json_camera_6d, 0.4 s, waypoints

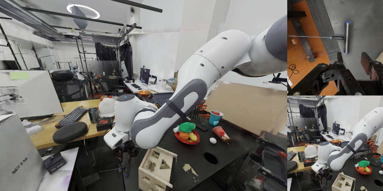R -89 326 459, -7 93 35, 100 4 8, 35. Camera 564, 1 -94 -35
{"arm": {"position": [-0.089, 0.326, 0.459], "rotation": [-0.062, -0.355, 0.933, 0.996, 0.040, 0.081], "gripper": 0.035}}

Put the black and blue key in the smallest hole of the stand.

{"arm": {"position": [-0.093, 0.403, 0.485], "rotation": [-0.065, -0.352, 0.934, 0.996, 0.039, 0.083], "gripper": 0.034}}
